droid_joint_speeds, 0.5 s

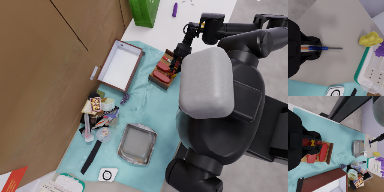R joints 50 -42 -21 -141 10 12 77, 168 -213 125, -2 59 -81, 100 4 0, 16. L joints 32 11 61 -110 3 65 -38, 89 651 9, 38 24 -89, 53 -85 -1, 16. Camera 199 141 1059, 7 -16 -98, -91 -41 0

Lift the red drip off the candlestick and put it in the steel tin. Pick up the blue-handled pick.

[0.01, 0.01, -0.04, -0.04, -0.02, 0.03, 0.04, 1.00, 0.03, 0.01, 0.03, -0.09, 0.01, 0.07, -0.03, 1.00]
